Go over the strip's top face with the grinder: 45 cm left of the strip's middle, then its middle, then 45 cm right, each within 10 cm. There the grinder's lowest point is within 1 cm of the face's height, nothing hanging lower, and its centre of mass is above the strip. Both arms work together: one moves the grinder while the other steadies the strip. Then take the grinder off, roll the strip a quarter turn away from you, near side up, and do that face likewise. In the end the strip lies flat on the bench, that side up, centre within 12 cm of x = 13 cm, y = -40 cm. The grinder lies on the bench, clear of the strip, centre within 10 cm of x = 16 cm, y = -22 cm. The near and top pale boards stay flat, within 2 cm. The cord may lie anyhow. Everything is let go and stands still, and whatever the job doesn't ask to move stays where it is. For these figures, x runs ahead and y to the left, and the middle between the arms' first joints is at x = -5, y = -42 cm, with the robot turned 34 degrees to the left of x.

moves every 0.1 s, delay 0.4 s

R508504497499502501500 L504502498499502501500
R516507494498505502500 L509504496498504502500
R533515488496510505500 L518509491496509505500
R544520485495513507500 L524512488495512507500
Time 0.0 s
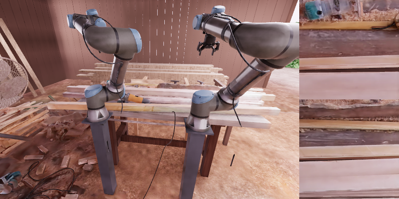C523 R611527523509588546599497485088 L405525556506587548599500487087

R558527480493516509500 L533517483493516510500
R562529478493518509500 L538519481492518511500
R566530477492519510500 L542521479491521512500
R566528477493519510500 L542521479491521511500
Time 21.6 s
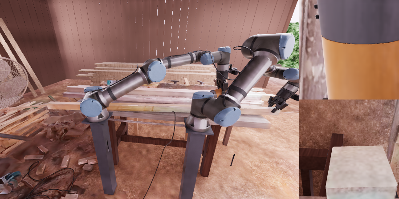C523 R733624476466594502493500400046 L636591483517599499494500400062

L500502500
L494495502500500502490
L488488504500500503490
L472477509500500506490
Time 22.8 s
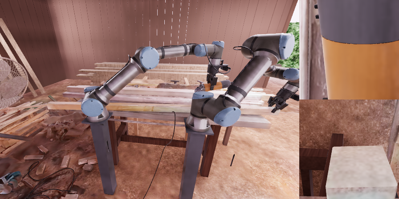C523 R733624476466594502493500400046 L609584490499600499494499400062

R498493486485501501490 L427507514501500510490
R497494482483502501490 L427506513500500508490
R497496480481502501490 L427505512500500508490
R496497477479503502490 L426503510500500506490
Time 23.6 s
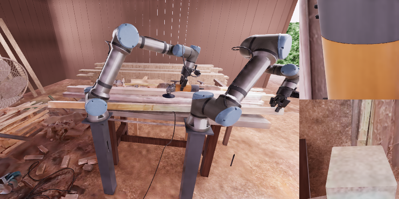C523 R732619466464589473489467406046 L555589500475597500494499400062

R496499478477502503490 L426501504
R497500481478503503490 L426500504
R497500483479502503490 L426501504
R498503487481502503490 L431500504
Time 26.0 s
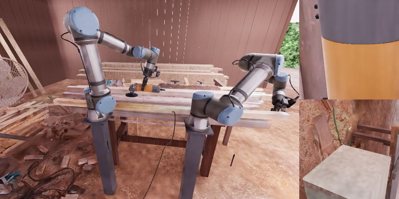C523 R731621455453550427491415448088 L486591505472596501492499400062

R499495497526500497500
R498495495526500497500
R499496495526500497500
R498497494526500496500
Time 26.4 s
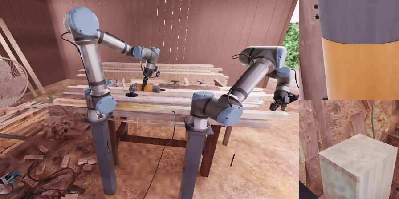C523 R731619458457571445488435425088 L487591505472596501492499400062

R498499494527500496500
R498500493525500497500
R498500494524500497500
R498501495518500498500
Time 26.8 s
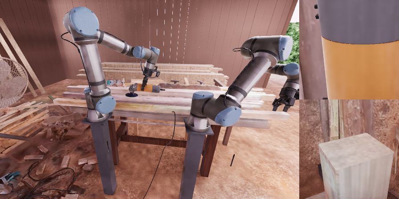C523 R731617457461588472485464408088 L487591505472596501492499400062

R498501496513500498500
R499502498506500500500
R499501499
hold
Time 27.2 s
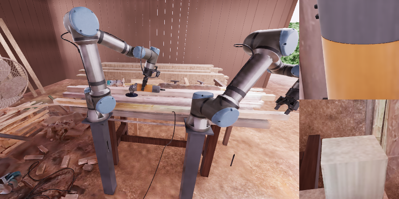C523 R730617455466594501484495401088 L487591505472596501492499400062

R499502499
R499503499
R499503499
R499502500
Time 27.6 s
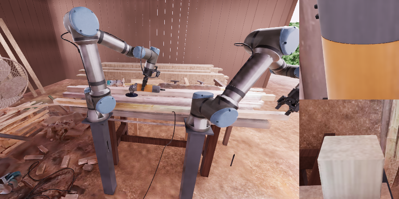C523 R730616454466594506484500401088 L487591505472596501492499400062

hold
hold
hold
R504507503500499500500 L491501500
R508513507 L482503499499500501490
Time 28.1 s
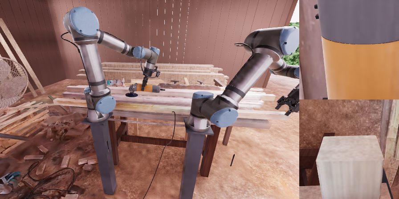C523 R730617454466594505484500401088 L487591505472596501492499400062

R505518507 L463505497498501502490
R498519504 L451507495497502503490
R495513501 L437508493497503504490
R498506501 L432509493497503504490
R500500501500499500460 L428509493496503504490
R500500501500499500460 L428509493496503503490
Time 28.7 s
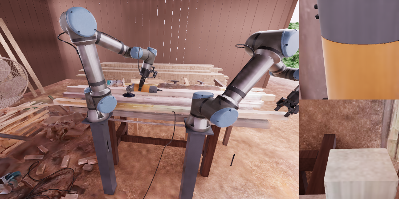C523 R731623456466594505485500401088 L475592504470595499492497400062

R500500501500499500460 L429510494496503503490
R501500501500500499460 L429511495497503504490
R501500501500500499460 L434511499497502504490
R501500500500500499460 L439510501498501503490
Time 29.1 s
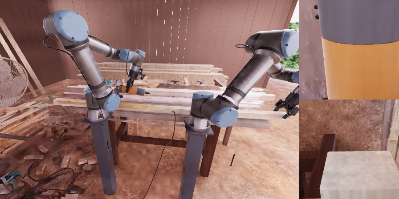C523 R731624456465594505486500401073 L450595502466594496488492401062

R500498500500500500460 L456508502
R500498500500500500460 L468506501
L486504500
L493502500
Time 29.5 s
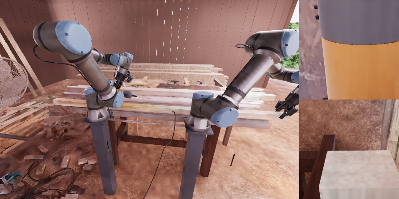C523 R731624456466594505486500401053 L425598502462592494486488402062

hold
hold
hold
L501506500
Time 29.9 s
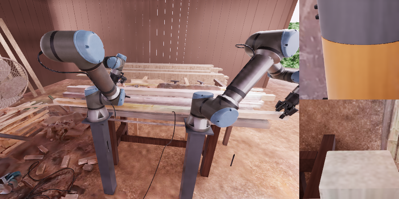C523 R731624456466594505486500401053 L417600502461592494486488402062

L501512500
L501515499
L500514499
L500508500
L500504500
L505500500
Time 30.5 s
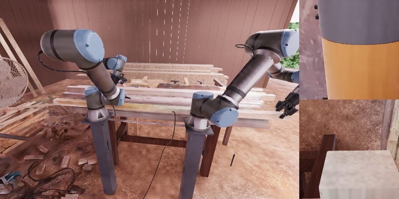C523 R731624456466594505486500401053 L417603502461592494486488402062

L509500499
L520500497
L528500496
L541499495500500499490
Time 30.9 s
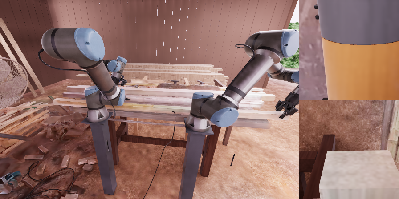C523 R731624456466594505486500401053 L418605502461592494486488402062

L546499494501500498490
L550499493502500497490
L550500493502499496490
L551499494502499496490
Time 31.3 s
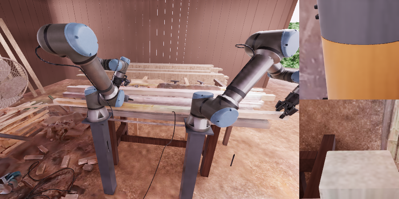C523 R731624456466594505486500401053 L427605500461592494486488402062

L551499494503500496490
L550499494503500496490
L550500493503500496490
L550500493503499497490
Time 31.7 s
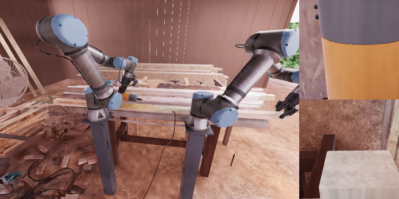C523 R731624456466594505486500401053 L446605498466594496486491401062

L550500493503500497490
L550500494502500498490
L550500494502500498490
L551500493
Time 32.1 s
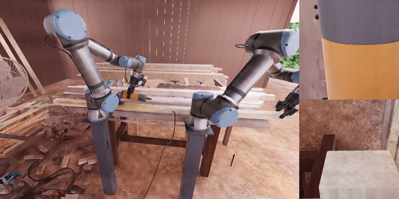C523 R731624456466594505486500401053 L464604495470595500485496401062

L550500493
L550500493
L549501493
L550501492
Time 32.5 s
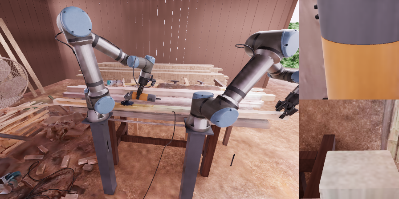C523 R731624456466594505486500401053 L482604493472596503486499401062

L550500492
L550500492
L550500493
L550501493
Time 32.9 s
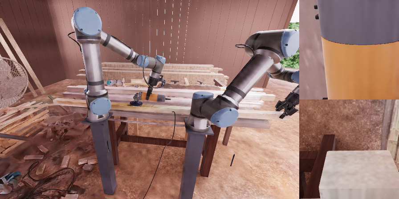C523 R731624456466594505486500401053 L501604490472596503486499401062

L549501493
L549501492
L549500492
L550500492
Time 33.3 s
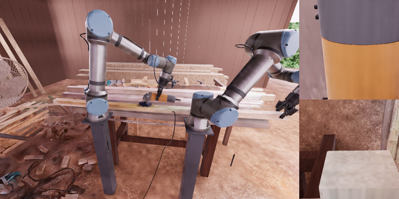C523 R731624456466594505486500401053 L520604487472596503486499401062

L549500493
L550501493500500499490
L550500492
L550500492500500497490
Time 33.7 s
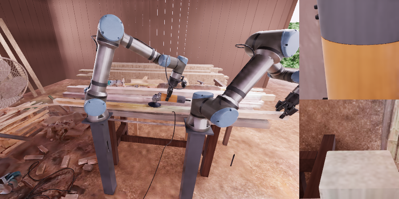C523 R731624456466594505486500401053 L538604485472596503486499401062

L549499492
L549500493499500497490
L550499492499500497490
L550498492499500495490
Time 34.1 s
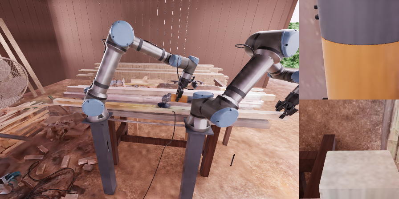C523 R731624456466594505486500401053 L557604482474597503485500401062

L550496492499500495490
L549495492499500495490
L549494492499500495490
L549493492499500494490
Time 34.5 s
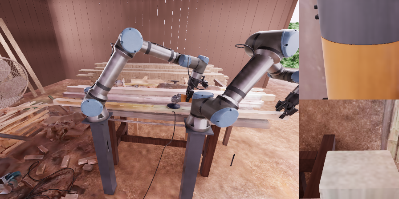C523 R731624456466594505486500401053 L575604479479598503485500401062

L550492493499500493490
L550492492499500492490
L550491492498500492490
L550490492498500491490
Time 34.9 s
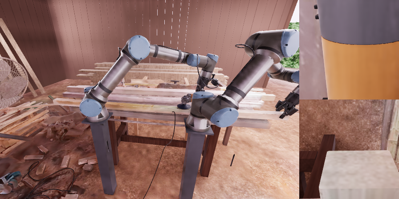C523 R731624456466594505486500401053 L593601477486599502485500401062

L550490493498500491490
L547490492499500490490
L545490493499500491490
L537491493499499492490
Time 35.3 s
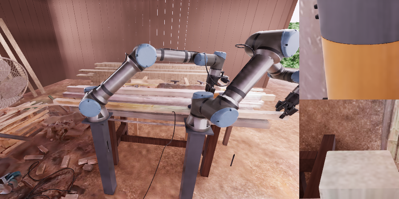C523 R731624456466594505486500401053 L612598474496600500485499401062

L531493495498500493490
L520496495498500495490
L516496497499500496490
L507498498
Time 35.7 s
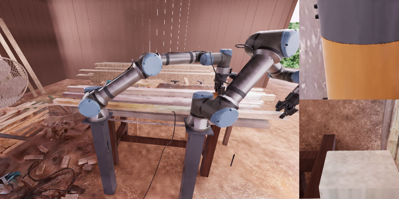C523 R731624456466594505486500401053 L629594472508600499485500401062

L503499498
hold
L501496499
L501496499
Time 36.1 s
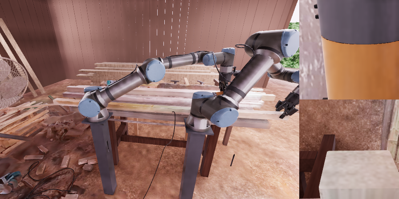C523 R731624456466594505486500401053 L635593471513599498485500401062

L501496499
L501497500
L500498500
hold
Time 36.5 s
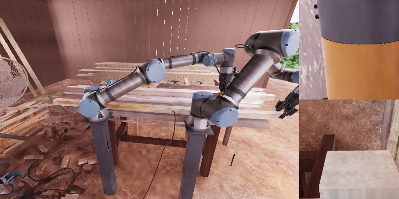C523 R731624456466594505486500401053 L634594471513599497485499401062

hold
hold
hold
L494494503500500502490
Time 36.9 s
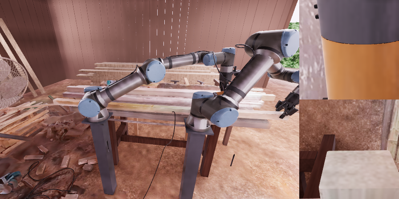C523 R731624456466594505486500401053 L634593470513599497485499401062

L487488505500500503490
L468483512501500507490
L453482517502500509490
L437489522502500511490
L431499524501500510490
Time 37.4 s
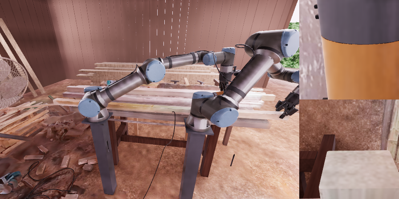C523 R731624456466594505486500401053 L633591471511599497486499401062

R500500500500500500535 L425508526501501510490
R500500500500500500535 L426507526502501510490
R500500500500500500535 L426508526502500510490
R500500500500500500528 L427508525502500510490
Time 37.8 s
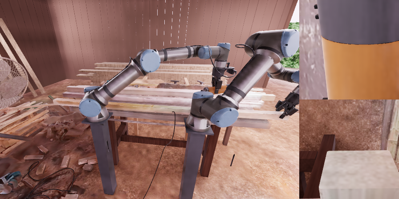C523 R731624456466594505486500401053 L612587478499600499486499401062

R502492500500500500517 L425508526501500510490
R503482500500500500505 L426508525501500511490
R505464499 L425508526501500511490
R506453498 L425509525502500511490
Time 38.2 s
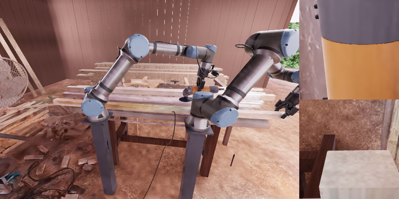C523 R731624456466594505486500401084 L585590488487599501486499401062

R508446498 L425508525502501510490
R508446498 L426508525502500510490
R506457499 L425508525501500510490
R504468499 L425509526501500511490
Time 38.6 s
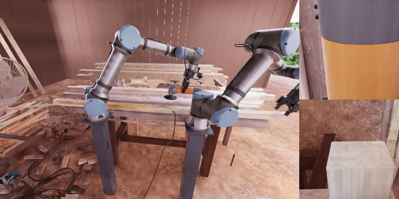C523 R732613456466594505486500401088 L558593498473596503486499401062

R502486499 L427511523501501510490
R501494499 L429514521501501509490
L435519515500500505490
L441523512
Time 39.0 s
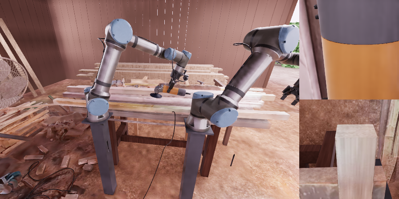C523 R735596456466594505486500401088 L531595507462592505486499401062

L460532506
L475540503
L491540500
L493535500
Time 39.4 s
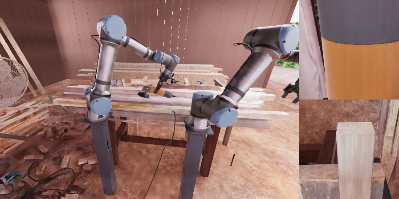C523 R735595456466594505486500401088 L507602514456589506486499401062

L497525500
L497520499
L497511499
L497506499
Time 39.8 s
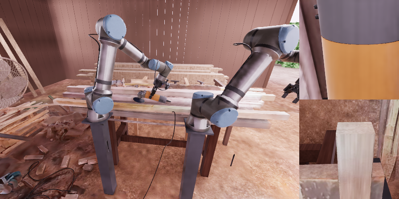C523 R735595456466594505486500401088 L502614515456590506486499401062

L497503499
L498502499
L498502499
L497502499
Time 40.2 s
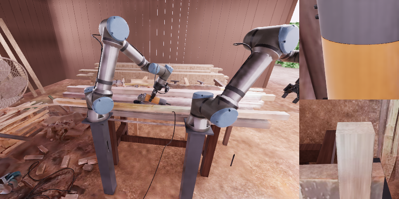C523 R735595456466594505486500401088 L502619515456589506486499401062

L498502500
L498502500
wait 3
L500500500500500500525
L500499500500500500525
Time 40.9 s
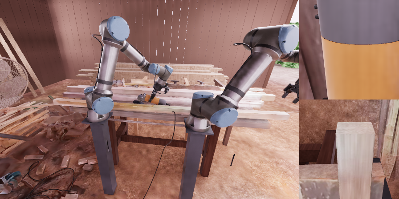C523 R735595456466594505486500401088 L501619515455589506486499401062

L500499500500500500525
L501499500500500500519
L502496499500500500505
L504494499
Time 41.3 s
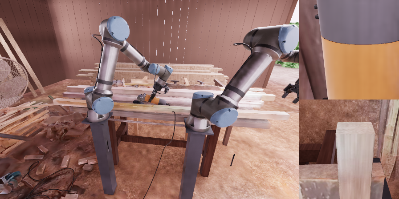C523 R735595456466594505486500401088 L501619515455589506485499401068

L507487498
L510482499
L516469498
L521459497
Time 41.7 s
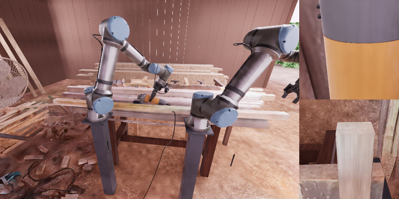C523 R735595456466594505486500401088 L501618515455589506485499401087

L527447496
L529442495
L529445496
L526450496
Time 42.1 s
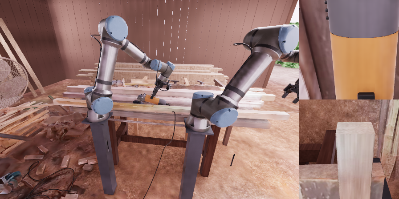C523 R735595456466594505486500401088 L507608514455589506485499401087

L519465497
L513475497
L506490498
L503496499
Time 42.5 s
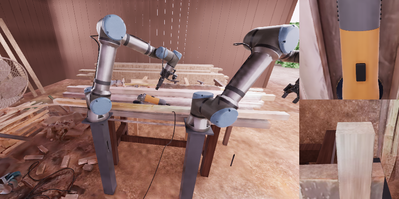C523 R735595456466594505486500401088 L517588513455589506485499401087

hold
hold
hold
hold
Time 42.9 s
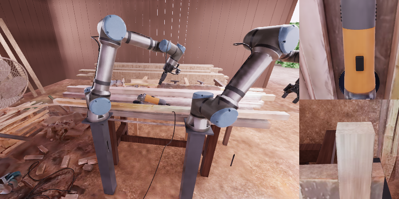C523 R735595456466594505486500401088 L520581512455589506485499401087

hold
hold
hold
hold
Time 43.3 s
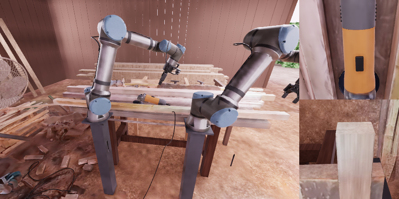C523 R735595456466594505486500401088 L520581512455589506485499401087

hold
hold
hold
hold
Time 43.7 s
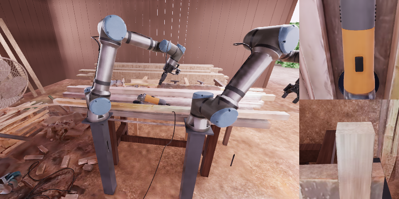C523 R735595456466594505486500401088 L520581512455589506485499401087

done
